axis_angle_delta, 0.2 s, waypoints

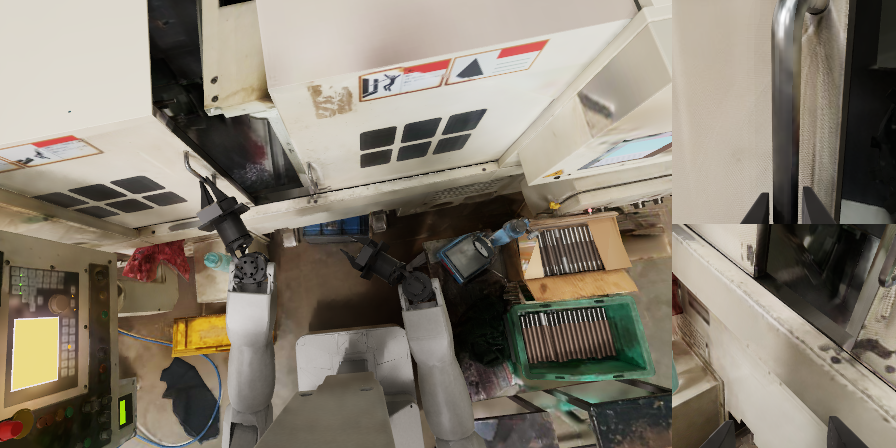R 452 -51 267, 61 74 -30, 79 -60 13, 37. L 586 233 466, 90 41 14, 41 -91 -1, 13. Base. Head -10 52. Camera 305 -74 1150, 23 5 -97, -10 -99 -8

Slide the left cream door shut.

right position: 0.0 0.0 0.0; gripper: 3.8
left position: 0.3 -4.6 0.0; rotation: 0.04 0.00 -1.00 5.8; gripper: 0.0
base: 0.0 0.0 0.0
head: 0.0 0.1
